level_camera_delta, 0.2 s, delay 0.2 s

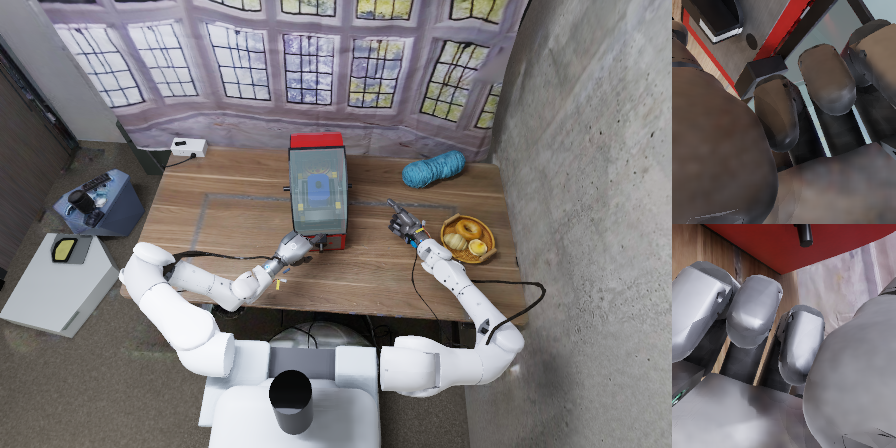R 214 1176 789, -83 -17 54, -12 -88 -46, 83, tips -57 -118 237, -55 -218 237, -15 -137 142, 7 -135 145, 23 -142 130. L -57 1231 644, 31 79 53, 40 -61 68, 71, tips -45 125 233, -46 211 234, -12 139 145, 10 140 147, 28 145 133. Camera 1350, 2 86 52, 100 -2 0

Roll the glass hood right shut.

R500500500500500500503t500500500i500501500r500500500 L502510501501501499499t500500500i500500500m500500500
